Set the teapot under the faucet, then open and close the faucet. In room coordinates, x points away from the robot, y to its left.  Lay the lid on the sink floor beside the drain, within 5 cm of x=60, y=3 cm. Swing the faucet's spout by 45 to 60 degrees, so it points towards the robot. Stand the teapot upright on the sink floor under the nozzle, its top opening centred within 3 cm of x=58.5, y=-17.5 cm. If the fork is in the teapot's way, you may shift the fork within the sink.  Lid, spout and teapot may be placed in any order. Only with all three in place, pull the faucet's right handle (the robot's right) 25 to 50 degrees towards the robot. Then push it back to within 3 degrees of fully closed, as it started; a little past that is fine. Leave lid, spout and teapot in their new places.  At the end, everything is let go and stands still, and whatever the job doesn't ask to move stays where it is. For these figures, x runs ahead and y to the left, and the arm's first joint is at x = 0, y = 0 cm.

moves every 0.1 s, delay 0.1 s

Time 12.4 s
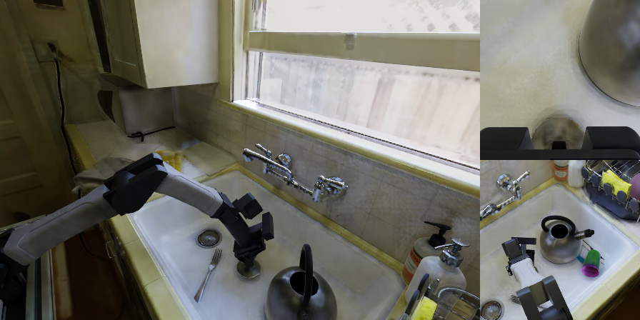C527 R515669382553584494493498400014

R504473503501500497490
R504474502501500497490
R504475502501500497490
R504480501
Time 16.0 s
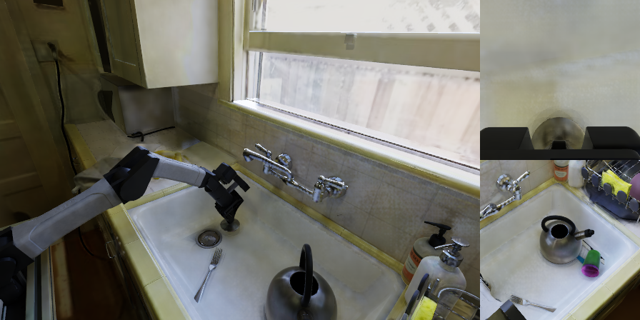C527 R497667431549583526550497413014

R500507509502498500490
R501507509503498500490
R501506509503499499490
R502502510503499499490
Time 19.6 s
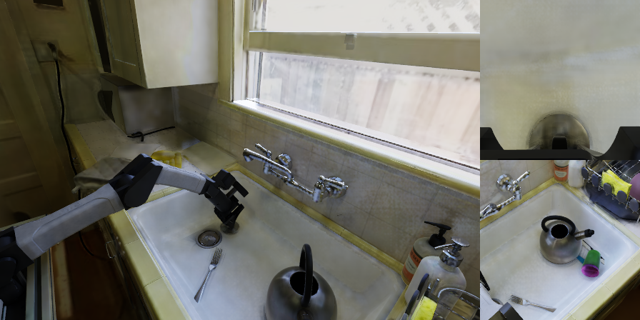C527 R496674433548583528552499415045

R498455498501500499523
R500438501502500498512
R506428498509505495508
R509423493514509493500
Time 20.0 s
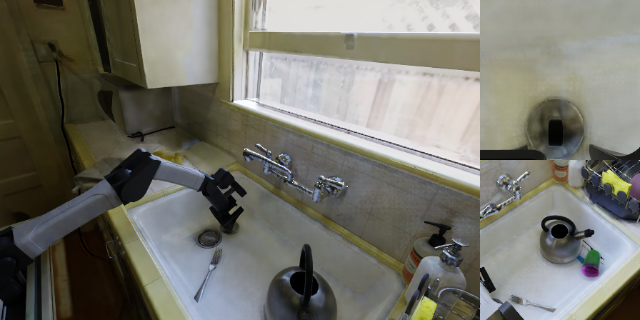C527 R492671430544586524552498414075

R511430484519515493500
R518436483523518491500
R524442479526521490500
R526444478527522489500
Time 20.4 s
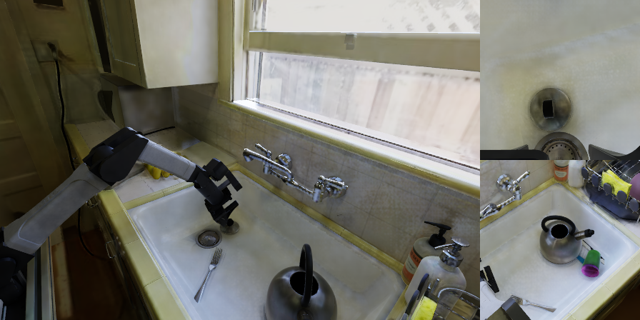C527 R488657422547584526541505409074

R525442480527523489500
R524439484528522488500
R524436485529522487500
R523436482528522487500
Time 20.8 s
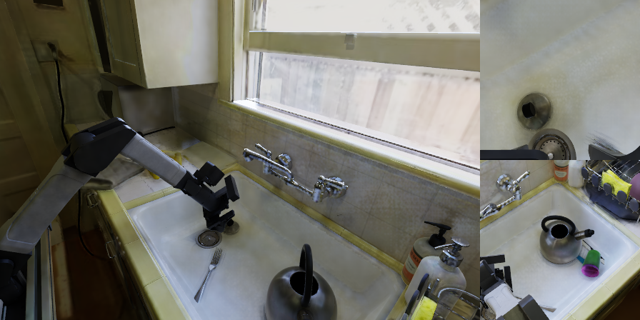C527 R489651411556578528520520404074

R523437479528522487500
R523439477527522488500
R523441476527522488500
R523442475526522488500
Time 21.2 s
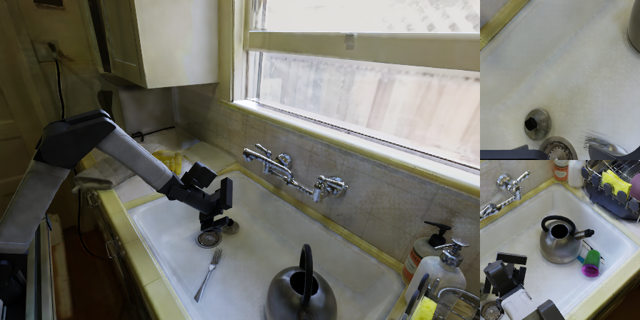C527 R490641402566569529501538408074

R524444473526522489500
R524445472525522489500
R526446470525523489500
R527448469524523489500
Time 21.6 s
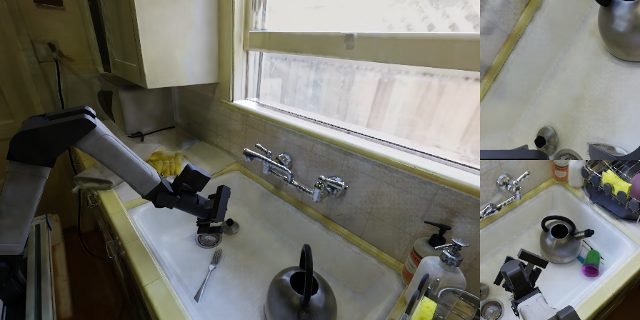C527 R493633393574562527484555418074

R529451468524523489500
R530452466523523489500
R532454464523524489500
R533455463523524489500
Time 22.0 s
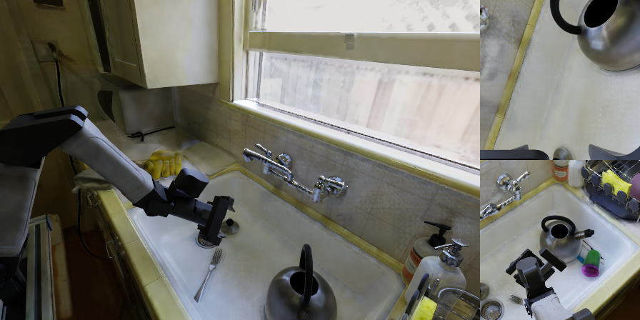C527 R499627383581555521470570435074

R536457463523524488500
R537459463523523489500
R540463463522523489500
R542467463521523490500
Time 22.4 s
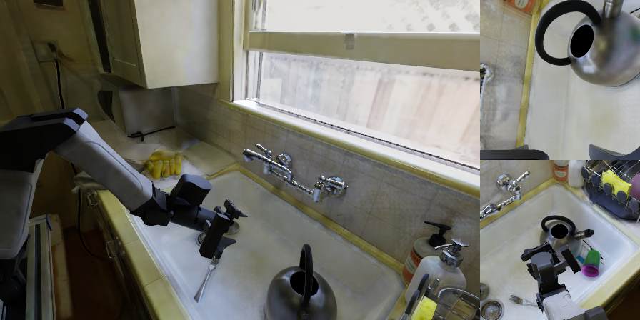C527 R507621373587548512461581457074

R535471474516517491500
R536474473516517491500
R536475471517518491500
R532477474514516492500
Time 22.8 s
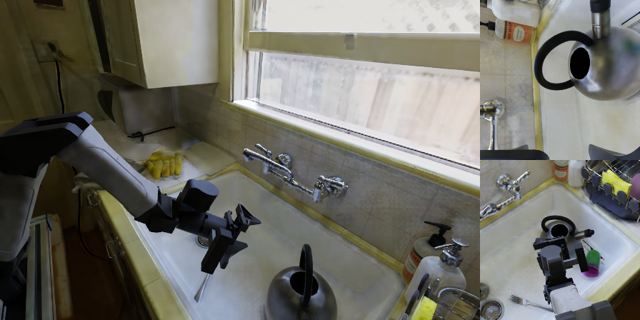C527 R516618365589545505458587476074

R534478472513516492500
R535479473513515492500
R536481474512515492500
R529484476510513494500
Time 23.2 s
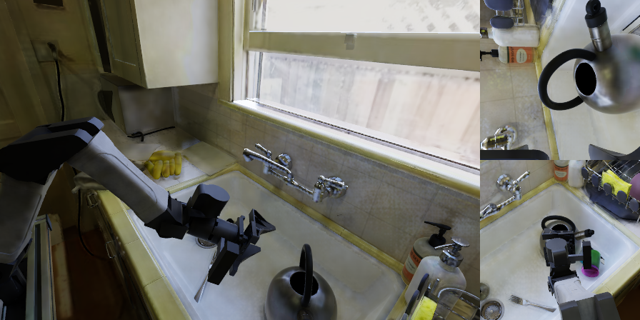C527 R524617359591542498458591493074

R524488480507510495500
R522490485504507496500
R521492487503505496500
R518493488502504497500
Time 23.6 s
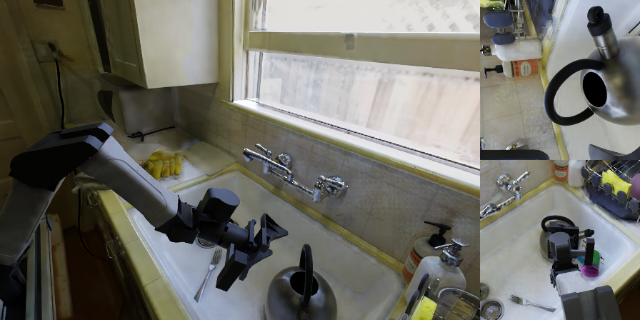C527 R531616356592540494460592501074

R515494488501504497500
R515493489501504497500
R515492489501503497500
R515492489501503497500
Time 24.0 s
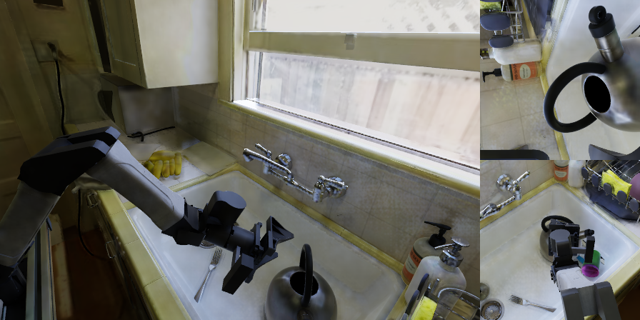C527 R534617355591540493460592502074

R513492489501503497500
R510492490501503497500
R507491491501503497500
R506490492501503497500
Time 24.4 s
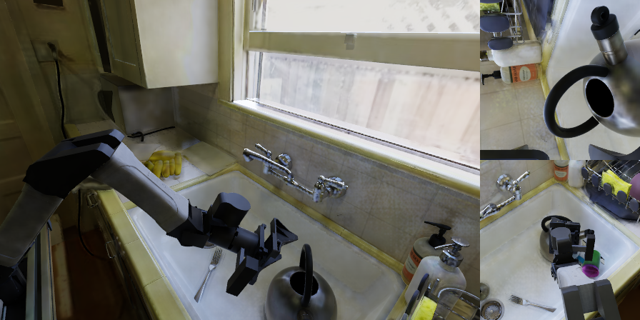C527 R536618354591540493460592503074

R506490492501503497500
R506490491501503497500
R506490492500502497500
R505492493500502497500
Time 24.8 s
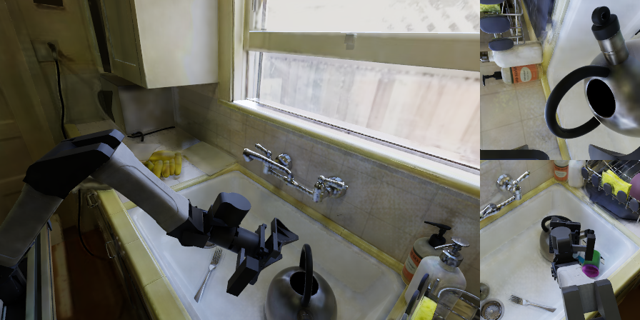C527 R537617354592540493461592504074

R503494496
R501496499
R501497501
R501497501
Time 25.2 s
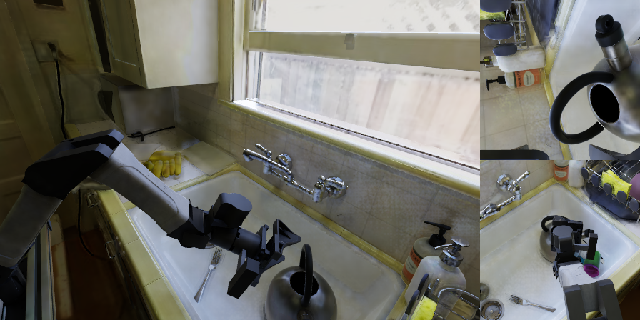C527 R538616352592539491462592504074

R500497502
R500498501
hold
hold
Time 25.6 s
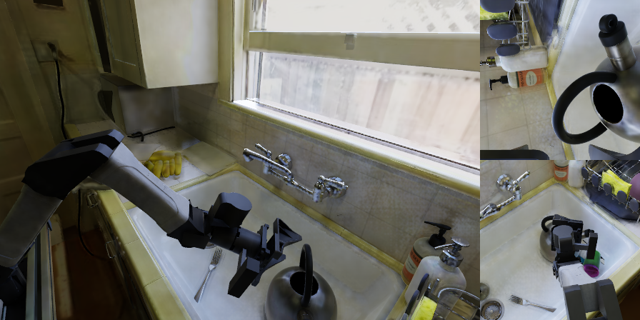C527 R538615352592537491463593504074

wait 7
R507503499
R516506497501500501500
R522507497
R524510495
